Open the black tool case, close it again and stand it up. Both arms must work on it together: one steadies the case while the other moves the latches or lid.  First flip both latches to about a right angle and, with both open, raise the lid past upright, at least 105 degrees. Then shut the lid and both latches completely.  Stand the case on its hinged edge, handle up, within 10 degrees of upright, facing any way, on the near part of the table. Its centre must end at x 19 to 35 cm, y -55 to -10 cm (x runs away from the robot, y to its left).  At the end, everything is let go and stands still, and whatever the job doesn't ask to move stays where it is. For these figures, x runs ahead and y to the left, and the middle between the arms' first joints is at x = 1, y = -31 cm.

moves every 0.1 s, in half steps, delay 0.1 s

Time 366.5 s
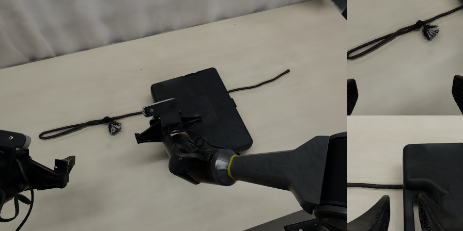C562 R495642326472557577594499535029 L436624291510578562599499486099

hold
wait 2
R500508502496500499500
R497518505493500496500
R494538507485498494500
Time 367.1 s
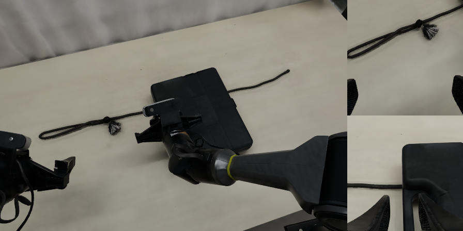C562 R495642326472557577594499534029 L437624291510578562599499486099

R494554509479496493500
R496562507477496492500
R497562505479496493500
R498548501485496494492
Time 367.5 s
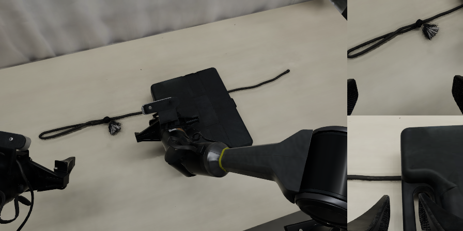C562 R495650328475565572594499534029 L436624291510578562599499486099

R496534499488496497492
R498520500492496498500
R498512500494496499500
R497510497496496499500
